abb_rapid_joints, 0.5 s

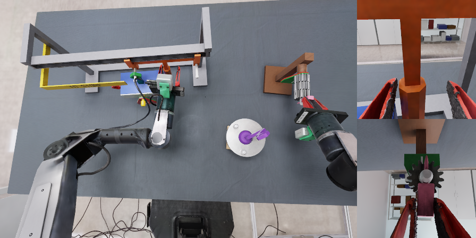R joints 20 105 -34 -76 -80 -89, 427 -369 207, 80 -12 -59, 14 99 -1, 15. L joints -8 159 -68 122 84 -88, 548 52 196, 99 -13 -6, -13 -99 -3, 50. Camera 304 -8 717, 15 7 -99, -2 -100 -7
T_ROB_R: MoveAbsJ [20.0,105.4,-33.5,-76.4,-80.0,-89.1], vmax, fine, tool0;
T_ROB_R: g_MoveTo 15.4;
T_ROB_L: MoveAbsJ [-7.6,158.8,-68.2,121.9,83.5,-88.1], vmax, fine, tool0;
T_ROB_L: g_MoveTo 50.5;

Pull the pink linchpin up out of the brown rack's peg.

T_ROB_R: MoveAbsJ [30.2,102.7,-29.2,-66.7,-82.5,-91.6], vmax, fine, tool0;
T_ROB_R: g_MoveTo 0.0;
T_ROB_L: g_MoveTo 50.7;
